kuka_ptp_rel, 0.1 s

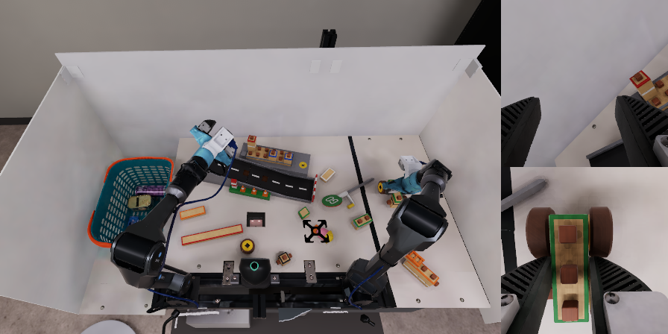R joints -40 99 -70 14 54 -46, 316 -483 70, 28 2 -96, 1 -100 -1, 31. L joints -19 81 -59 43 4 -4, 448 153 262, 91 -25 -34, -41 -70 -59, 68. Camera -196 35 1006, 56 2 -83, 0 -100 -2

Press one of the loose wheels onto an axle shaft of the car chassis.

R: PTP_REL {A1 0.04, A2 -0.02, A3 0.05, A4 0.00, A5 -0.04, A6 0.02}
R: GRIP(0.0)
L: PTP_REL {A1 0.63, A2 -1.43, A3 -0.42, A4 -2.64, A5 3.79, A6 -0.42}
L: GRIP(69.1)
